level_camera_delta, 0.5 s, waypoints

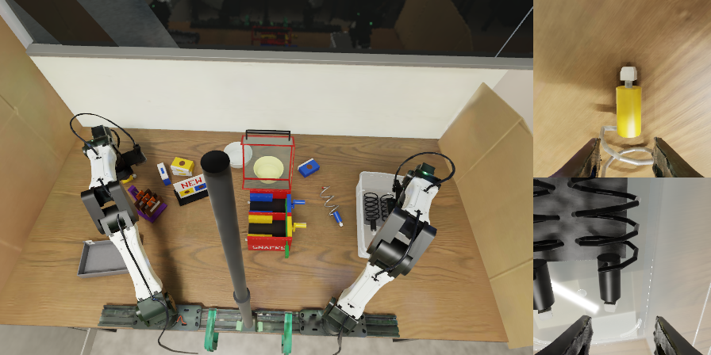R 466 909 414, 14 99 -2, 98 -14 -13, 39. L -526 940 611, -16 96 23, 62 28 -73, 33. Camera 1008, 2 84 54, 100 -2 0

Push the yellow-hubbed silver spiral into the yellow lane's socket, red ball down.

R500500500500500500501 L496511499497499501501
